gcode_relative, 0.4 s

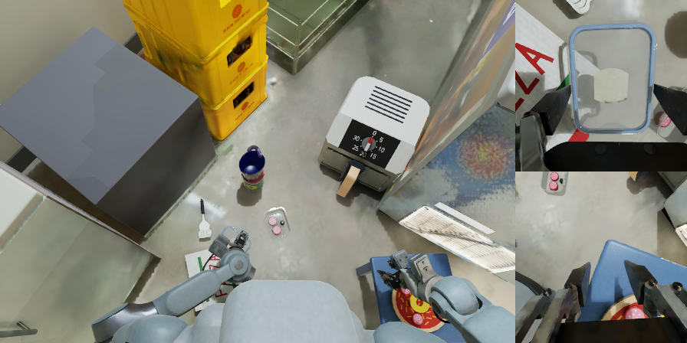R 211 -352 314, 32 19 -93, 49 -87 -1, 43. L 319 135 90, 40 8 -91, 78 -56 29, 91. Camera 74 31 1449, 37 2 -93, 2 -100 -1

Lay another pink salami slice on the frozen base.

T1 G91 G1 X41.5 Y38.4 Z-9.9 A0.0 B0.2 C2.1 S41.8
T2 G91 G1 X0.0 Y0.0 Z0.0 A0.0 B0.0 C0.0 S50.8
